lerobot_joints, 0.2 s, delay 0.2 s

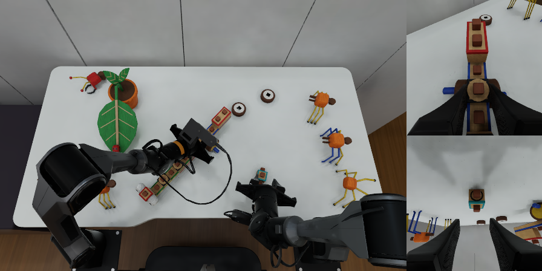R joints 81 90 -19 -60 54 -29, 163 -196 80, 67 -22 -71, 30 95 -1, 45. L joints -44 114 -43 -1 -27 1, 316 -15 71, 55 -55 -63, -70 -72 1, 31. Camera -1 -1 854, 38 -1 -93, -2 -100 1
{"right_j1.pos": 81.3, "right_j2.pos": 89.7, "right_j3.pos": -18.7, "right_j4.pos": -59.8, "right_j5.pos": 54.5, "right_j6.pos": -29.3, "right_grip.pos": 46, "left_j1.pos": -43.6, "left_j2.pos": 114.1, "left_j3.pos": -43.2, "left_j4.pos": -0.6, "left_j5.pos": -27.0, "left_j6.pos": 0.8, "left_grip.pos": 31}

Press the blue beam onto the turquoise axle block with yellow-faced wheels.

{"right_j1.pos": 81.3, "right_j2.pos": 89.7, "right_j3.pos": -18.7, "right_j4.pos": -59.8, "right_j5.pos": 54.5, "right_j6.pos": -29.3, "right_grip.pos": 46, "left_j1.pos": -43.7, "left_j2.pos": 114.4, "left_j3.pos": -42.7, "left_j4.pos": 0.7, "left_j5.pos": -29.0, "left_j6.pos": 1.4, "left_grip.pos": 46}
